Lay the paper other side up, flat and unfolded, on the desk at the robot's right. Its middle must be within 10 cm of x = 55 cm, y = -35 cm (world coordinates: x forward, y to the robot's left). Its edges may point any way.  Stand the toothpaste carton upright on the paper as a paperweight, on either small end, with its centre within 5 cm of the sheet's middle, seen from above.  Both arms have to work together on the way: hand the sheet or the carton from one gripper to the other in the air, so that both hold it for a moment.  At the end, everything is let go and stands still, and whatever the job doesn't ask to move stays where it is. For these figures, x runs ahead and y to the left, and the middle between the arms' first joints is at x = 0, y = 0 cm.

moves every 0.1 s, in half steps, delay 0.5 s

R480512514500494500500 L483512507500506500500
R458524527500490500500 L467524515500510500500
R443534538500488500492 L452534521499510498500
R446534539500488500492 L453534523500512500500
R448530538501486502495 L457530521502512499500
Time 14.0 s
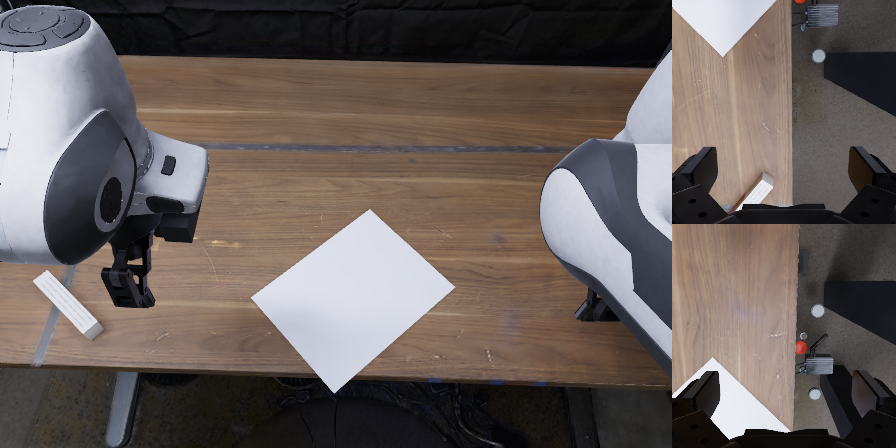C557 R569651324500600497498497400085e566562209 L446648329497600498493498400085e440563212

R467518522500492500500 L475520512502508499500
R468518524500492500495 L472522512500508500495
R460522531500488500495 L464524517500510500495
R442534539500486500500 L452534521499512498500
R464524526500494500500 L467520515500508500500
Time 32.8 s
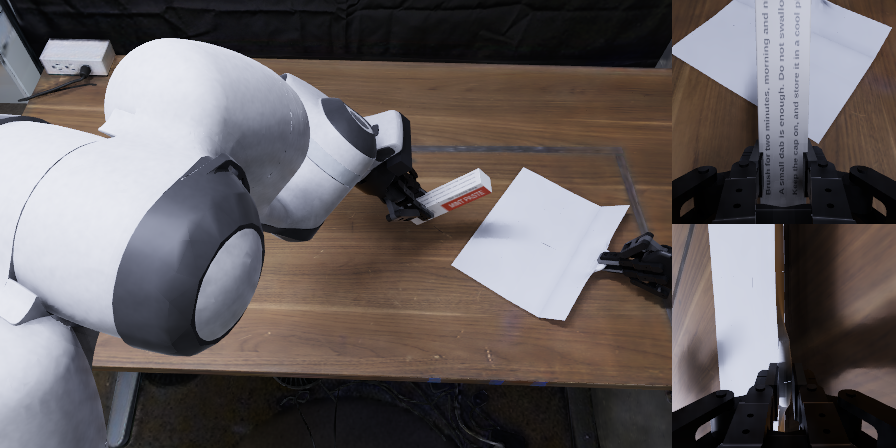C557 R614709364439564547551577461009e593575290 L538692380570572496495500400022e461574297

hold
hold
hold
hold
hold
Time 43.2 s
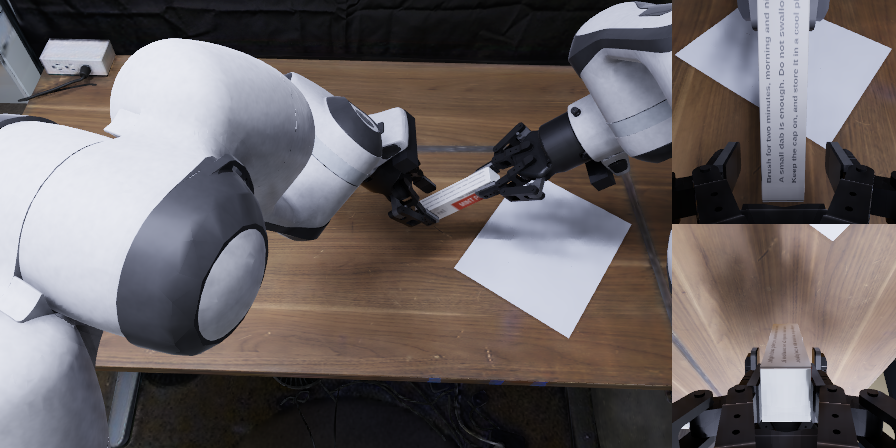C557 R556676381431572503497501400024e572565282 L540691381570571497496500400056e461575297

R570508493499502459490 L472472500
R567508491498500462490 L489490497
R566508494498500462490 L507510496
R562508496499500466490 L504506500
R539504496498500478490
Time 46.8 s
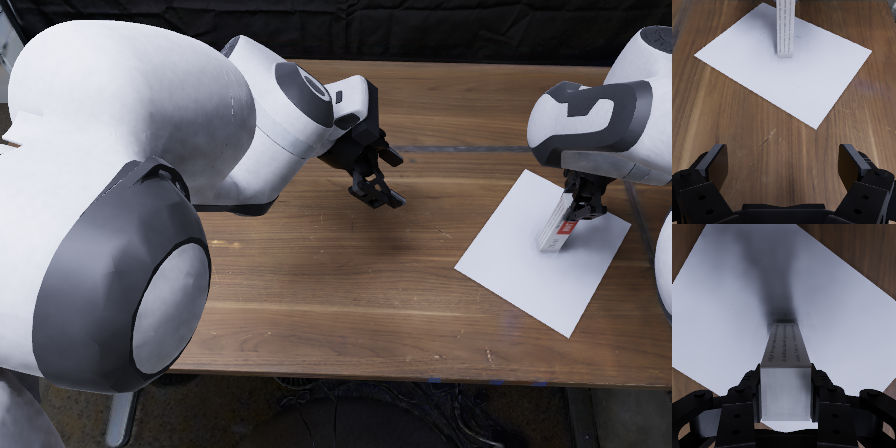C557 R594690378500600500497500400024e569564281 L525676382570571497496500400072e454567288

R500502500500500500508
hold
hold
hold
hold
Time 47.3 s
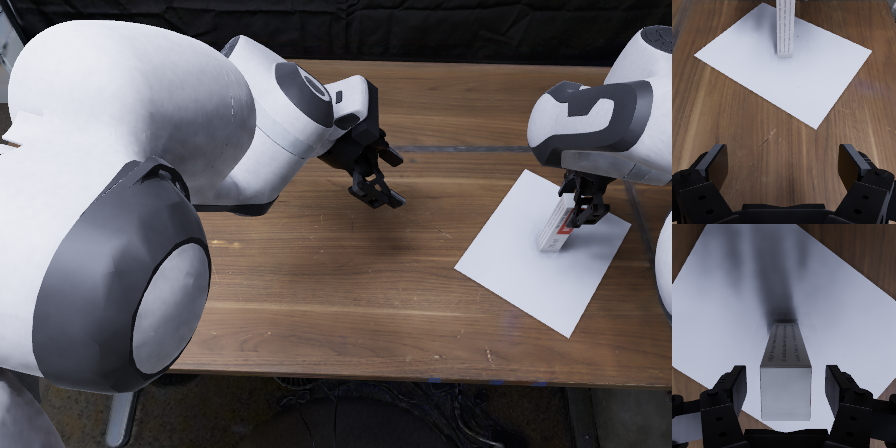C557 R594690378500600500497500400056e569564281 L525676382570571497496500400072e454567288

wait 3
R500478500
R500456500
R500426496
R501414495
R500420496499500498506
R501432497497500499506
R501468497
R501492497
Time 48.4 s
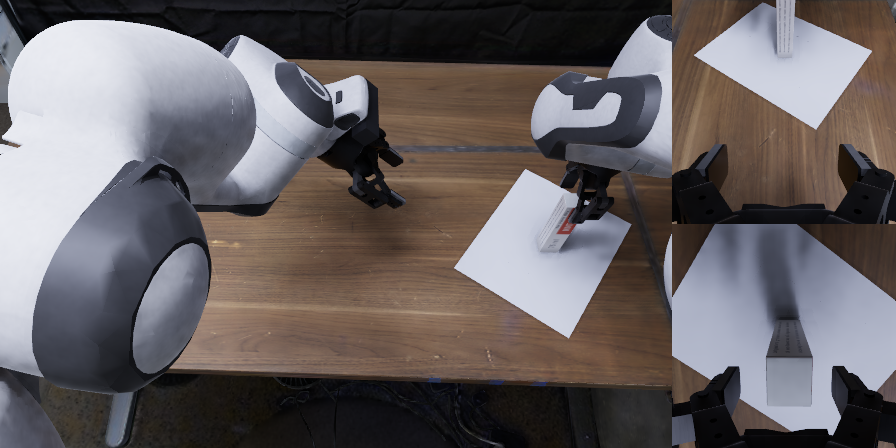C557 R594684379500600501497501400060e569563278 L525676382570571497496500400072e454567288

R501506497
hold
hold
hold
hold
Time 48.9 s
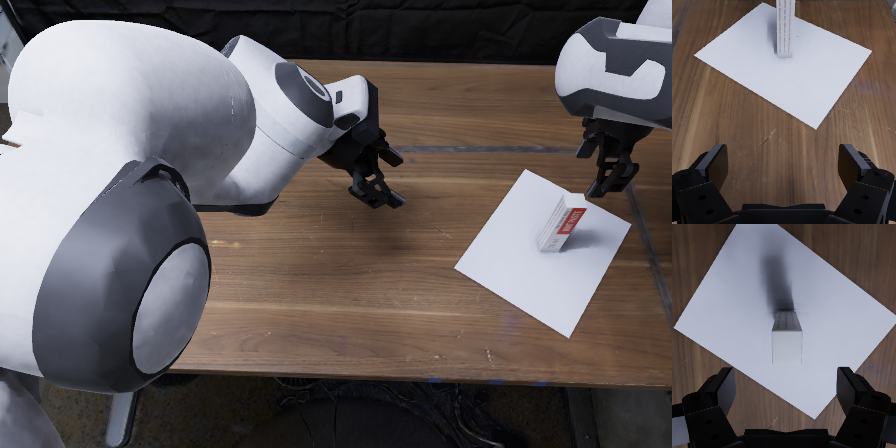C557 R594668378500600500497500400066e570559270 L525676382570571497496500400072e454567288

hold
hold
hold
hold
hold
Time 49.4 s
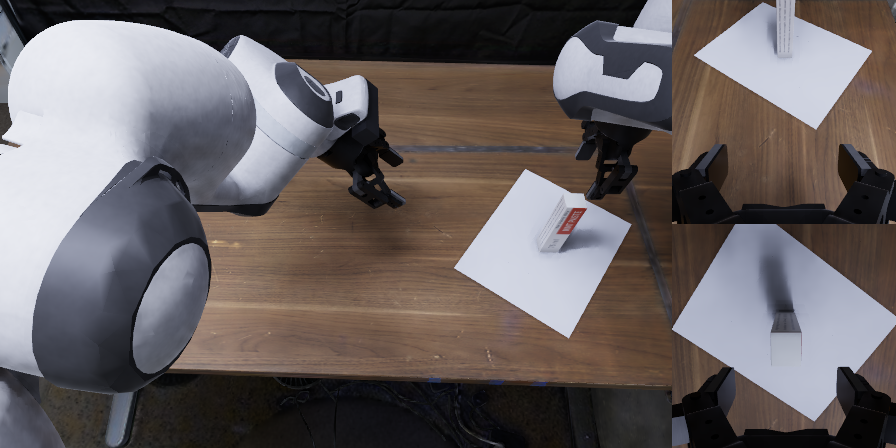C557 R594669378500600500497500400066e570559270 L525676382570571497496500400072e454567288

hold
hold
hold
hold
hold
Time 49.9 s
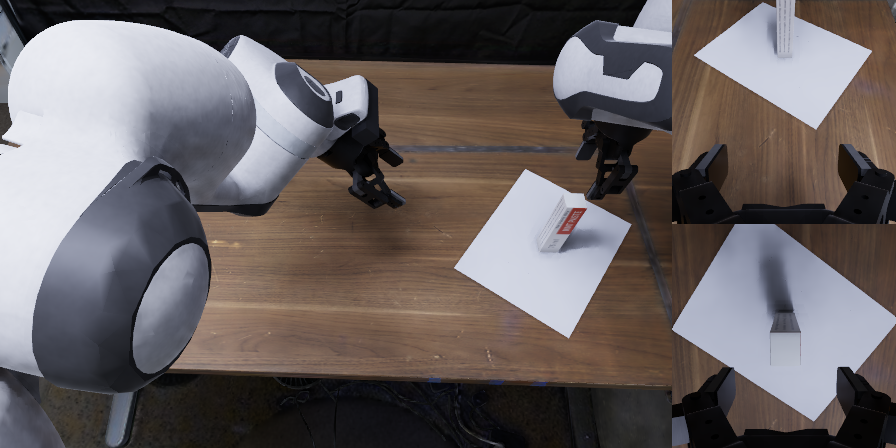C557 R594669378500600500497500400066e570559270 L525676382570571497496500400072e454567288

hold
hold
hold
hold
hold
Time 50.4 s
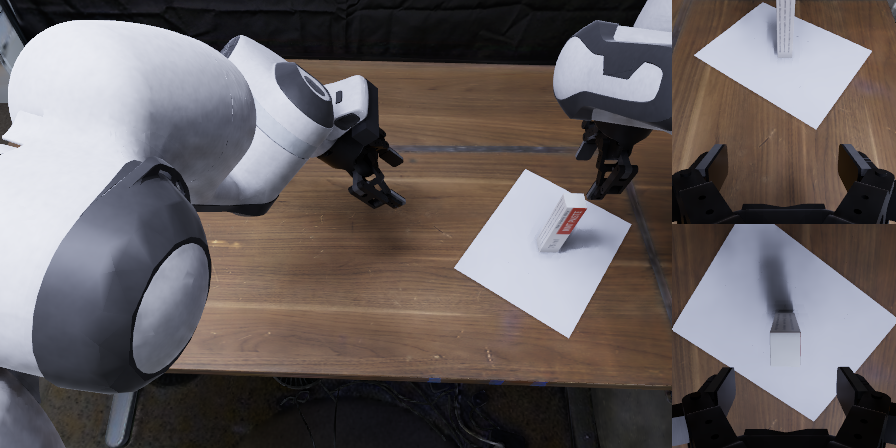C557 R594669378500600500497500400066e570559270 L525676382570571497496500400072e454567289

done
